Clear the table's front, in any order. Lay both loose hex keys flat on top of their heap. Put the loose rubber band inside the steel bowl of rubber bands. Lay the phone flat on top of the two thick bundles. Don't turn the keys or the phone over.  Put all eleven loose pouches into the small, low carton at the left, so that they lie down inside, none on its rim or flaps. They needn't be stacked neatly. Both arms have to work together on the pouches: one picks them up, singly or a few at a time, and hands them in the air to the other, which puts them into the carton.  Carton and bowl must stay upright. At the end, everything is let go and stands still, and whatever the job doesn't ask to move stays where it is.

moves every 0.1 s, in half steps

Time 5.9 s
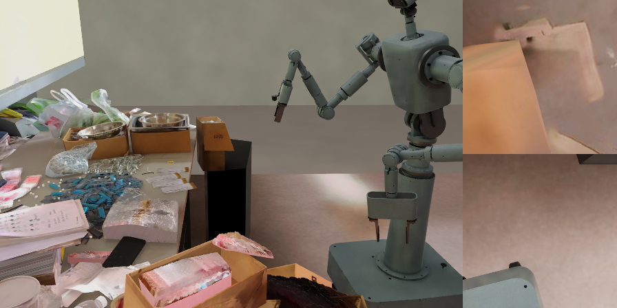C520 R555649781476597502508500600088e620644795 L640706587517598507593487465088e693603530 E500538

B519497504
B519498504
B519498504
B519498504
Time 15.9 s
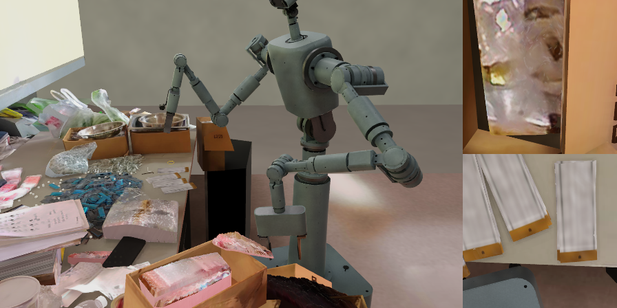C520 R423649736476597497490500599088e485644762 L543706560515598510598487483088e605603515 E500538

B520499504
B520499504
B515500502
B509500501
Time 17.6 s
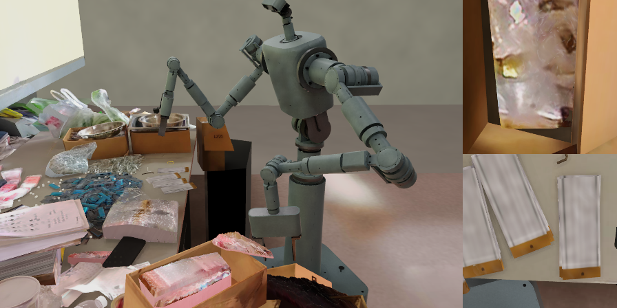C520 R417655736479598497489501599075e482647762 L538706559515598510598487484088e602603513 E494555

R501602541504498484500
R502616546502498482500
R503620548503500480500
R503616548502500482500
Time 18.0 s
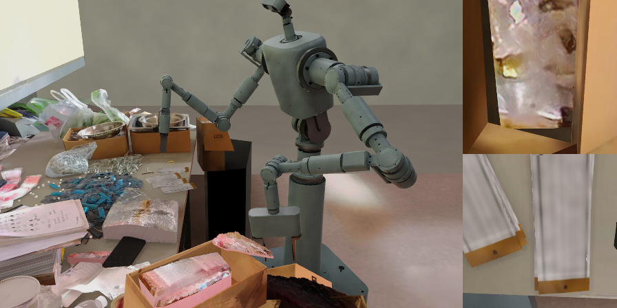C520 R417678745491600499488500599075e489652770 L538706559515598510598487484088e602603513 E494555

R502610546502498484500
R504584536501500486500
R504560526500500490500
R501528513
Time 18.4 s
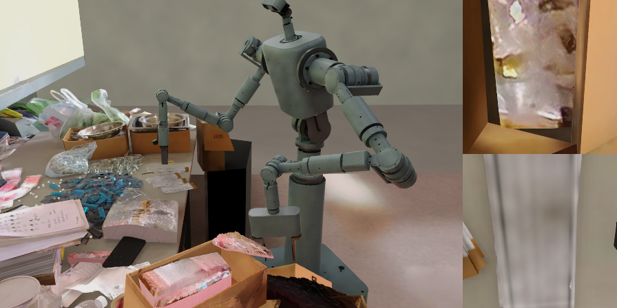C520 R417694751499600499488501599075e492655775 L538706559515598510598487484088e602603513 E494555

R499506504
hold
hold
R502518499
R503534497
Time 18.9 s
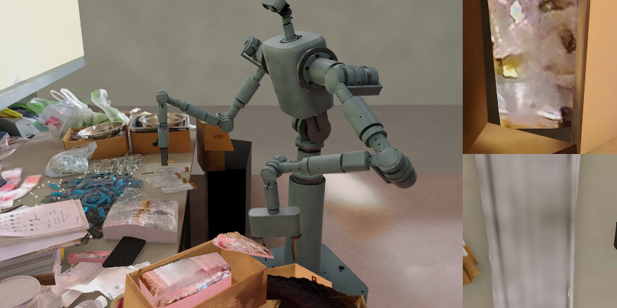C520 R417697752499600499488501599075e493655775 L538706559515598510598487484088e602603513 E494555

R505538497
R504536499
R504534501
R502532500
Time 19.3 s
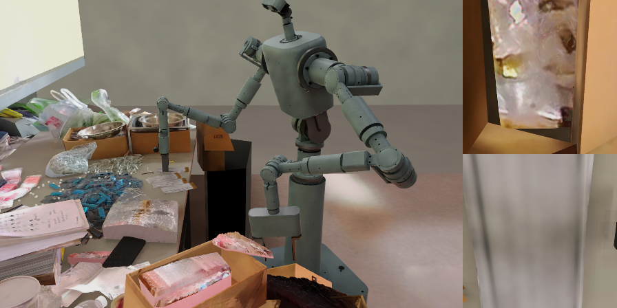C520 R417704752499600499488500599075e496656776 L538706559515598510598487484088e602603513 E494555

R502518500
R502506500
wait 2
R500502500
R500504500
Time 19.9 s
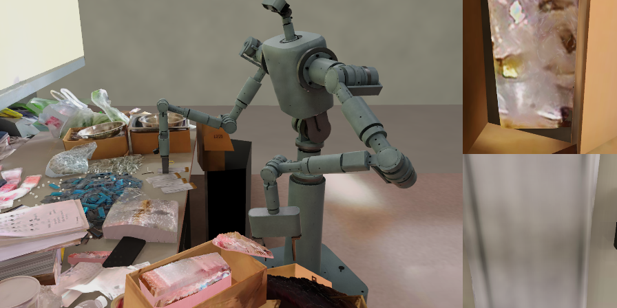C520 R417706752499600499488501599075e496657776 L538706559515598510598487484088e602603513 E494555

hold
R500504500
R500506500
R500506500
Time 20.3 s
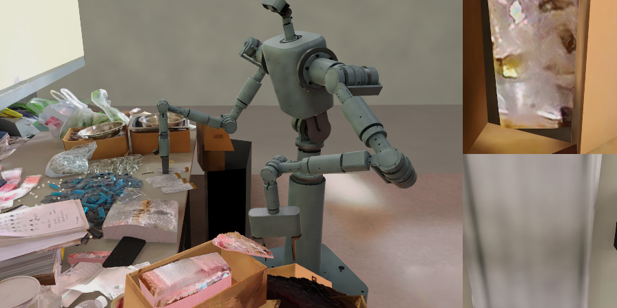C520 R417707752499600499488501599075e497657776 L538706559515598510598487484088e602603513 E494555

R500500500
R500500500
R500500500
R500498500
R500496500
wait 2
R500502500 L482498516
L461494534
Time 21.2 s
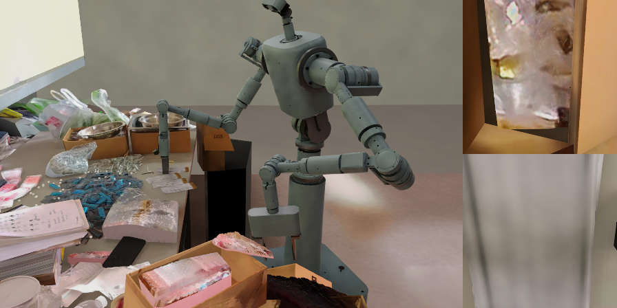C520 R417707751500600499488501599075e496657776 L539706559517598510598485484088e601605514 E494555

R500502502500500500470 L430488560
R500502502500500500470 L410486575
R500500500500500500486 L397482588
R500500500500500500489 L396480590
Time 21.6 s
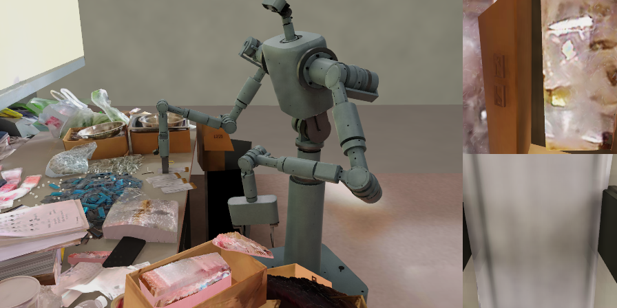C520 R417707751500600499488501599057e496657776 L523703574516598510598486484088e586620522 E494555

R500500500500500500489 L399476595505498503494
R500500502500500500489 L402470598507494506494
R500478498 L409464597510486509500e428550569
R503456497 L413462598512480509500e440548570
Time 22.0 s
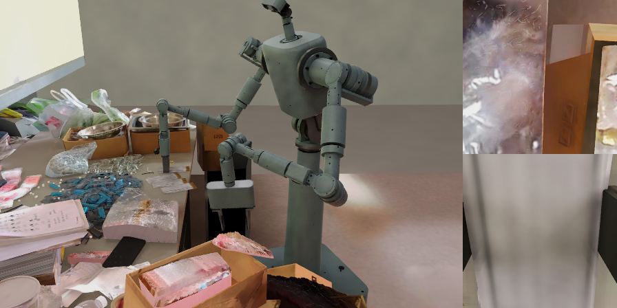C520 R418706751501600500488501599057e496657776 L503697593512598515599490489083e566631535 E494555

R514454460500524502490 L418460602515478508500
R528462424500548500490 L420458602514478510500
R539472396498558500490 L419456598514478510500
R541478388500562500490 L421456599514478510500
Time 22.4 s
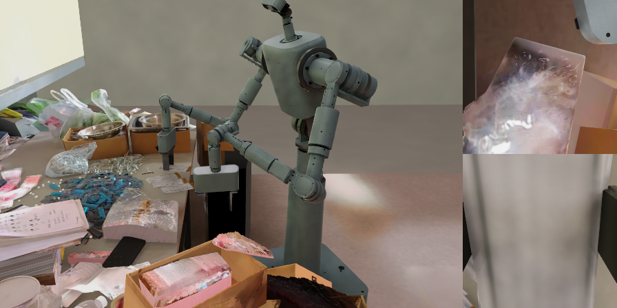C520 R424697736500600500525500597057e499655761 L484689617502596527600496507083e553637550 E494555

R545480385498562500490 L419460600512480509500
R545478385498564500490 L417464600513480507500
R546478383498562500490 L415468597507490504500e430504588
R544478383498562500490e528476433 L415472597e416490595
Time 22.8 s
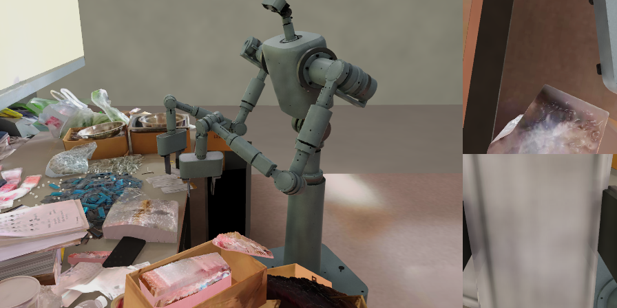C520 R433692712500600499568500574057e508650741 L467682637494594533598499519083e540638566 E494555

R546480385500564500490e521476445 L413476597
R545480389500562500490 L415478589
R544480393498558500490 L437484567
R540480399498554500490e518470451 L455488549e465482553
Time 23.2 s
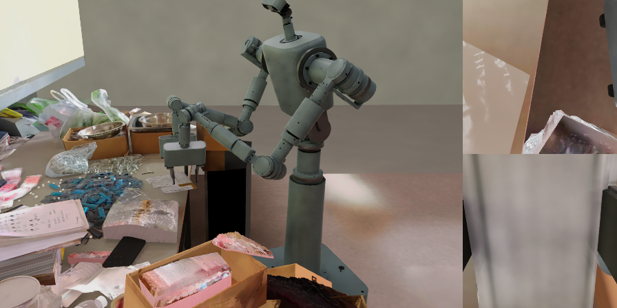C520 R442688690500600499594500534057e513644729 L451678653494594534598500518083e526633581 E494555

R530484425500540500490e499484479 L478494526e484494531
R520490451502526500490 L492496508
R510496476500512500490
R502498492e493502504
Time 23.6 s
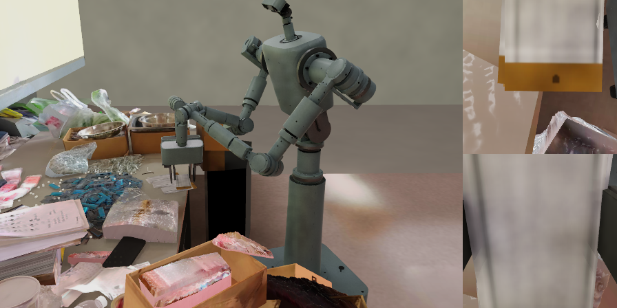C520 R446687681501600499598500518057e513641725 L449678655494594534598500518083e524632584 E494555

Re492504506
hold
hold
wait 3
L503518505500496502500
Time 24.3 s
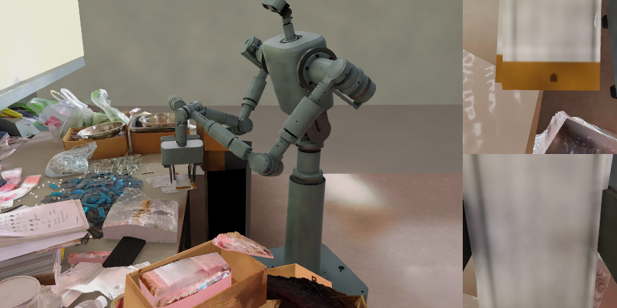C520 R446687681500600499598500518057e513642726 L449678655493594533598500519083e524633584 E494555

L504532507500494502500
L506540510
L504538511500496500500
L502534511
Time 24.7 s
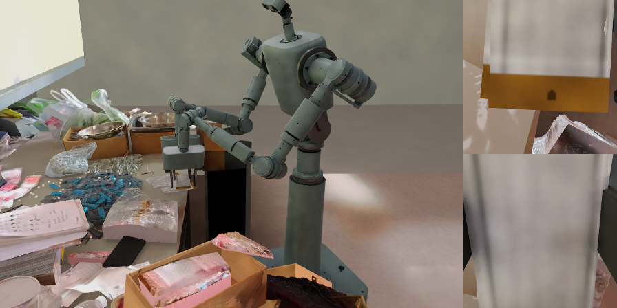C520 R446687681500600499598500518057e513642726 L449685657491594533598501521083e526635586 E494555

L500532510
L499518506500500500462
L501504502500500498462
L501500502500500500479
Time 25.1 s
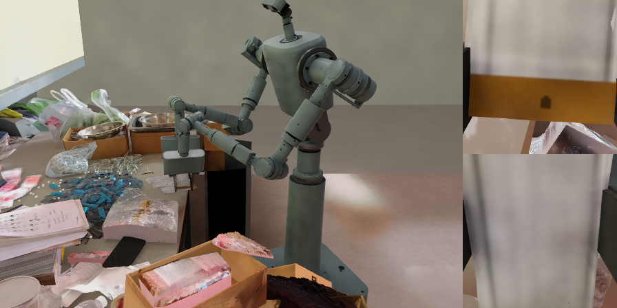C520 R446687681500600499598500517057e513642726 L450689658492594533598501522058e527636586 E494555

L500500500500500500488
L500500500500500500488
L500500500500500500488e502504509
hold
hold
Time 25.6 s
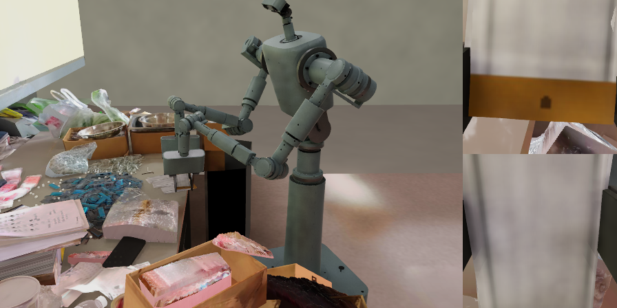C520 R446687682500600499598500518057e513642726 L450689658492594533597500522058e527637587 E494555

hold
hold
R500500500500500500514
R500500500500500500512
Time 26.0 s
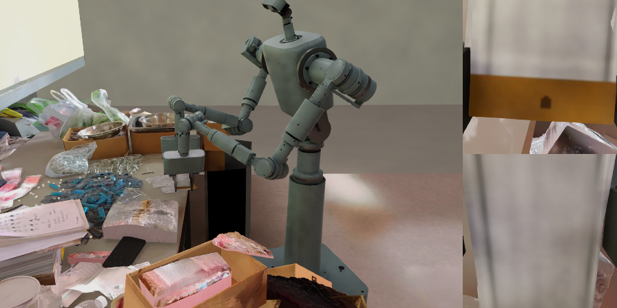C520 R446687682500600499598500518066e512642727 L450689658492594533598501521058e527637587 E494555

R500480500e473506518
R500458500e458504521
R490468516501488502500 L511500478
R488484526500474502500 L523500456
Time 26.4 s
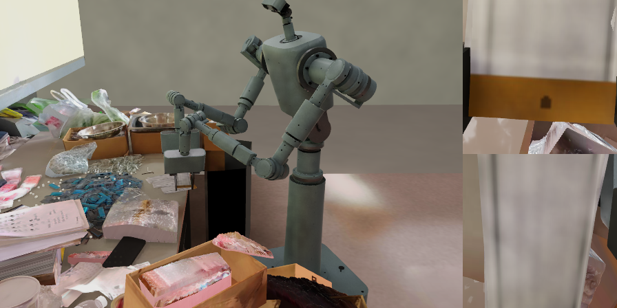C520 R445681683500600499597500525068e506643731 L451688657491594534598501521058e529638585 E494555

R485500540500462500500e459522554 L546502429
R483510547500456500500e451526569 L564502412
R478514557501454502500 L576504403
R481514553502452500500 L581504402e584528429
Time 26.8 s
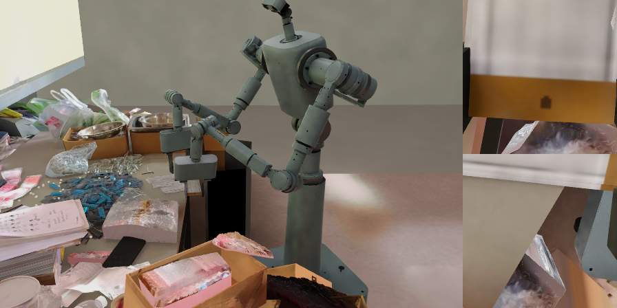C520 R442682692501600499583500556068e498648743 L464688639491594534598501521058e542643571 E494555

R482514551502452500500 L585508401e592526431
R481514553500452500500 L586512403
R481514553500452500500 L586518403497508495490
R481514553500454500500 L586522403496516493490
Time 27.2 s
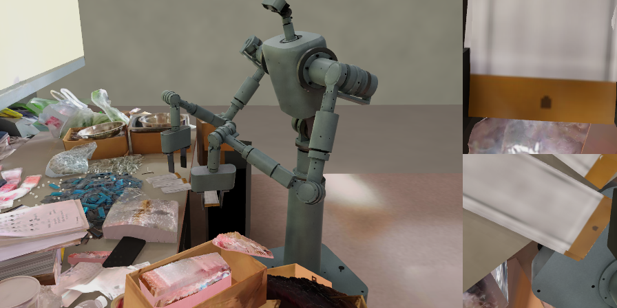C520 R438685702501600499556501583068e493651754 L482690619495594533599500517058e560645556 E494555

R482514551500452500500 L586526403496516493490
R481514553502452500500 L588528408496516493490
R483514554502454500500 L587530408494518492490
R484514552500454502500 L587530408494518492490
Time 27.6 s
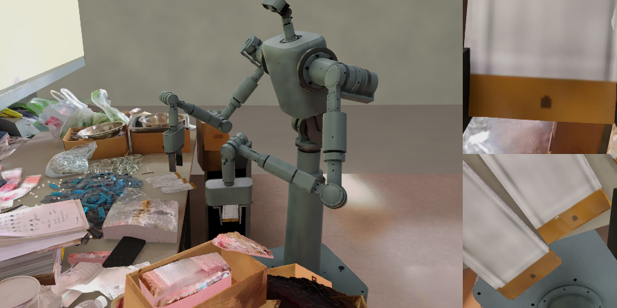C520 R435688713501600499523501597068e489652766 L500696599504595530600495503058e575640542 E494555

R481514553500452502500 L589530408496518493490
R483514554502452500500 L589530408496518493490
R483514554502452500500 L588530406494518492490
R484514552500452500500 L587532408494518490490
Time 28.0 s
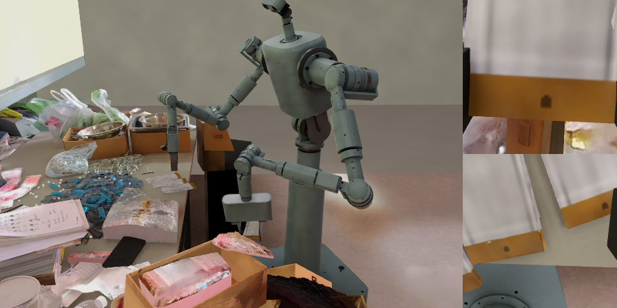C520 R432691723500600499485501599068e486653779 L518702580513596525599490489058e590632532 E494555

R482512551500454500500e493498548 L575546407496514493490
R482512551502456500500e494498544 L564560404497510495490
R489510537500468500500 L546578408497506495490
R492506527500478500500 L531588413
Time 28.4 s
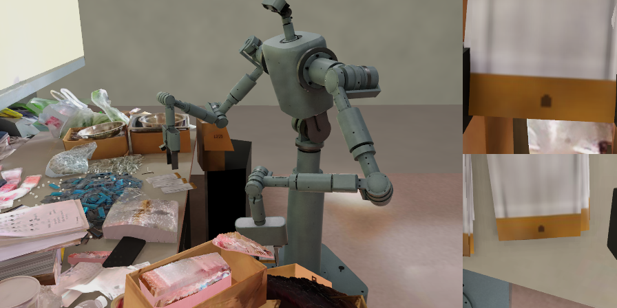C520 R429693732500600499458501591068e485652788 L529716561517596522597487482058e600627527 E494555

R497504514500490500500 L520594431
R499502504 L519596447
L518594469
L518592486
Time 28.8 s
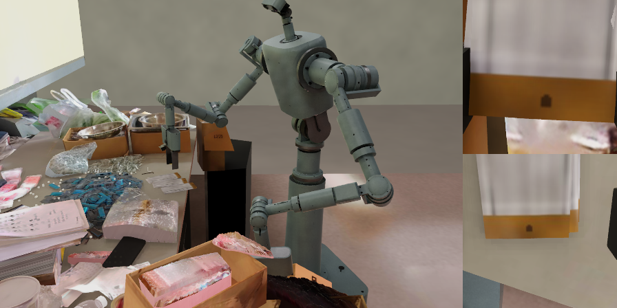C520 R428693733500600499455501589068e484652789 L533736550518596521597486482058e601629529 E494555

L513570497
L508550500
L504540501
L502536500
